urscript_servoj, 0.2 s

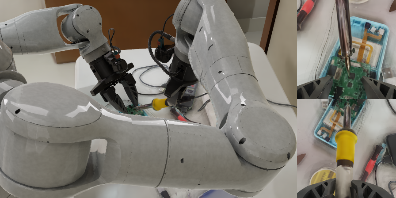R joints -23 -43 22 -98 -4 41 86, 422 -144 129, 0 20 -98, 100 5 1, 17. L joints 49 -60 -38 -80 -2 21 -69, 420 2 24, -6 -64 -77, -100 9 0, 32. Camera -205 -501 827, 59 42 -69, 58 -82 0
servoj([-0.4069, -0.7421, 0.3830, -1.7046, -0.0617, 0.7239, 1.4925]) # right
rq_move(199) # right
servoj([0.8604, -1.0414, -0.6694, -1.4005, -0.0263, 0.3727, -1.2040]) # left
rq_move(153) # left

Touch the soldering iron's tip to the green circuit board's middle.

servoj([-0.4150, -0.7404, 0.3810, -1.7004, -0.0604, 0.7171, 1.4809]) # right
rq_move(255) # right
rq_move(157) # left
